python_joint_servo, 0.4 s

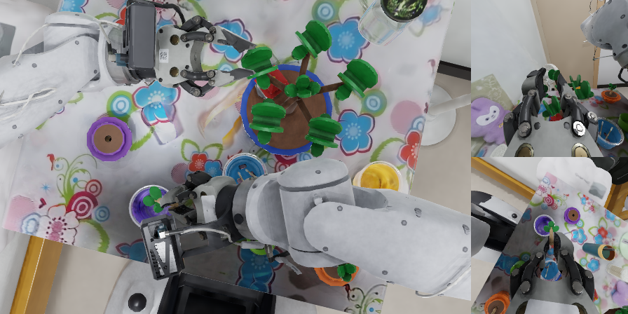R joints -15 -64 -4 -110 -41 -28 35, 235 134 196, -18 70 -69, 87 43 21, 8. L joints 39 -46 -20 -73 66 -35 61, 435 80 304, 13 -95 28, -96 -20 -22, 20. Camera 281 65 849, 6 0 -100, 24 -97 2
right.servo_j([-0.259, -1.122, -0.066, -1.923, -0.714, -0.484, 0.611])
right.gripper.move(0.008)
left.servo_j([0.674, -0.803, -0.343, -1.283, 1.156, -0.611, 1.058])
left.gripper.move(0.020)

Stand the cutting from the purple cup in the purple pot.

right.servo_j([-0.432, -0.880, -0.025, -1.920, -1.004, -0.502, 0.118])
right.gripper.move(0.002)
left.servo_j([0.683, -0.789, -0.342, -1.297, 1.160, -0.596, 1.059])
left.gripper.move(0.021)
